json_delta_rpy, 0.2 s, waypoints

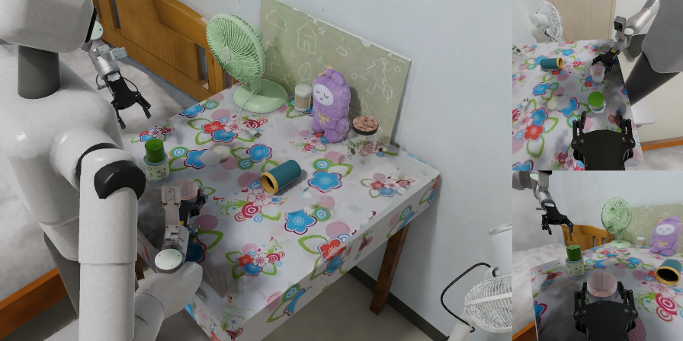R 253 -23 69, 67 74 -7, 74 -67 1, 69. L 274 216 175, -4 -76 -65, -100 6 -1, 69. Camera -226 -830 1000, 49 55 -68, 74 -67 0

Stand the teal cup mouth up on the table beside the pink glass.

{"right": {"position": {"x": -6.2, "y": -7.7, "z": 5.8}, "rotation": {"roll": -0.1, "pitch": 0.2, "yaw": 0.1}, "grip": 1.00}, "left": {"position": {"x": 0.0, "y": 0.0, "z": -0.1}}}
